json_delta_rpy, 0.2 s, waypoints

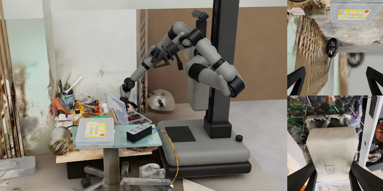R 436 -329 28, 31 11 -94, -32 95 1, 44. L 275 242 538, 78 -2 -63, 2 100 -1, 89. Camera 489 1797 946, -10 -93 -34, -99 10 0

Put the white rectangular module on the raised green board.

{"right": {"position": {"x": -2.0, "y": 0.8, "z": 8.6}, "rotation": {"roll": 0.1, "pitch": 0.0, "yaw": 0.0}, "grip": 0.40}}
